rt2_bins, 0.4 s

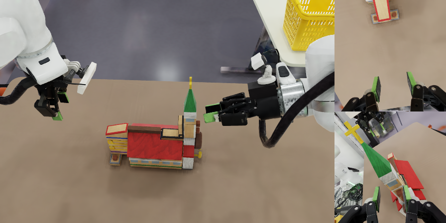R 448 -120 228, 3 93 -36, 88 -19 -43, 46. L 459 269 217, 1 0 -100, -100 2 -1, 52. Camera 12 -32 778, 62 3 -78, 4 -100 0

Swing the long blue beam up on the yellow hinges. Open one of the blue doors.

0 127 126 131 113 180 103 121 128 100 128 128 130 127 104
